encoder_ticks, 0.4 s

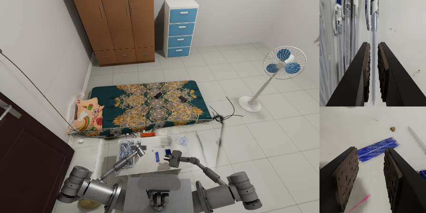R joints 109 -89 -126 -67 86 30 -72, 356 -60 105, 24 74 -62, 95 -31 0, 24. L joints 68 114 -63 -65 8 67 -52, 453 212 65, 31 3 -95, 6 -100 -1, 7. Camera -87 4 1498, 62 1 -79, 3 -100 1
3285,1036,614,1286,3025,2395,1226,24,2820,3348,1326,1314,2141,2810,1451,7

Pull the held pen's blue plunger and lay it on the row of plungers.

3285,1036,614,1286,3025,2395,1226,24,2824,3353,1349,1285,2157,2842,1462,4
